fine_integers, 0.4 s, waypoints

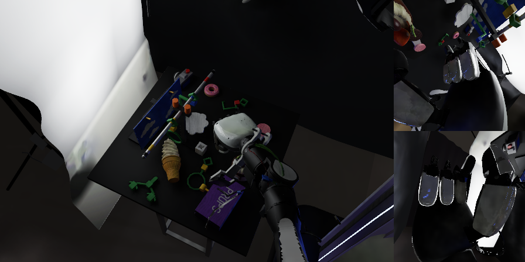R 495 -414 233, 16 46 -87, -95 30 -1, 17, tips 36 93 69, 38 50 74, 22 74 7, 37 72 -7, 50 71 -23. L 329 19 111, -16 -45 -88, 83 -55 13, 75, tips 21 -122 80, 20 -21 83, 19 -76 9, 34 -74 0, 49 -77 -18. Camera 273 443 832, 21 -50 -84, -92 -40 0
49469,-41437,23306,-15930,21735,4066,1737,3592,9258,6937,3799,4981,7414,2189,7427,668,3745,7219,-658,4954,7147,-2254,32933,1946,11112,24430,12637,-5122,7507,2071,-12162,8039,2034,-2072,8317,1896,-7582,898,3444,-7432,19,4883,-7730,-1824

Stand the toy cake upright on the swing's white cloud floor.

49464,-41452,23294,-15929,21737,4063,2100,3595,9212,6925,3799,5030,7395,2189,7427,668,3743,7219,-661,4954,7147,-2254,30875,3063,6445,25339,12584,-6870,8055,2071,-12162,8039,2034,-2072,8317,1896,-7582,897,3444,-7432,18,4880,-7728,-1829
